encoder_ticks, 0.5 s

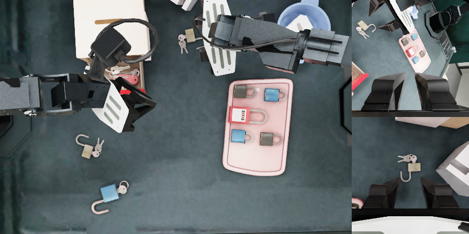R joints -20 14 15 -5 45 155, 152 -41 57, 15 25 -96, 97 15 19, 39. L joints 5 -20 34 -10 28 -46, 12 68 204, -3 -74 -67, -52 -56 65, 16. Camera -2 16 869, -2 0 -100, -1 -100 0
1817,2209,2219,1986,2561,3814,39,2100,1825,2439,1929,2366,1525,16

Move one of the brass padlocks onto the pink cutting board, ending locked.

1813,2331,2105,2006,2711,3788,39,2100,1825,2439,1929,2366,1525,16
